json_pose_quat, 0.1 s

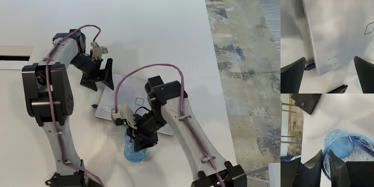R 182 105 141, -60 42 -67, 78 51 -38, 12. L 353 346 70, 23 -45 -86, 21 -84 50, 87. Camera 41 16 807, 42 22 -88, 46 -89 0
{"right": {"position": [0.182, 0.105, 0.141], "rotation": [0.403, -0.497, -0.768, -0.016], "gripper": 0.012}, "left": {"position": [0.353, 0.346, 0.070], "rotation": [0.250, 0.955, 0.132, 0.087], "gripper": 0.087}}

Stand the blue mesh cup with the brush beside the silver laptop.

{"right": {"position": [0.174, 0.134, 0.134], "rotation": [0.329, -0.318, -0.887, -0.057], "gripper": 0.000}, "left": {"rotation": [0.250, 0.955, 0.132, 0.086]}}
